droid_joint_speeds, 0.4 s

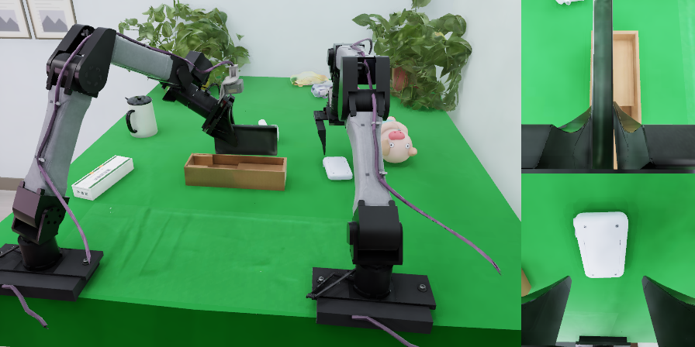R joints 5 146 141 -79 0 -2, 474 -272 70, 9 0 -100, 12 -99 1, 86. L joints -24 122 95 -30 50 49, 407 2 115, 0 -84 -54, -100 -1 0, 18. Camera -600 -190 584, 87 11 -49, 12 -99 -1

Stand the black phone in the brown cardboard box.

[0.00, 0.12, 0.04, 0.02, 0.00, 0.01, 0.00, -0.01, 0.06, -0.07, 0.14, 0.00, 0.00, 1.00]
